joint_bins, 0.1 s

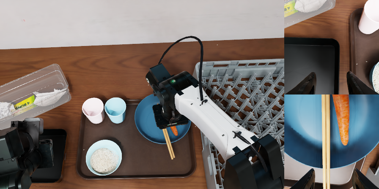R joints 29 105 89 -69 3 18, 322 -92 132, 9 -1 -100, 15 -99 2, 40. L joints 12 48 42 -44 8 8, 250 281 180, 65 1 -76, 2 -100 0, 34. Camera 2 -7 879, 50 0 -87, -4 -100 -2

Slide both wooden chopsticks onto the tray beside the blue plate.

128 128 126 130 128 128 114 128 128 128 128 128 128 97
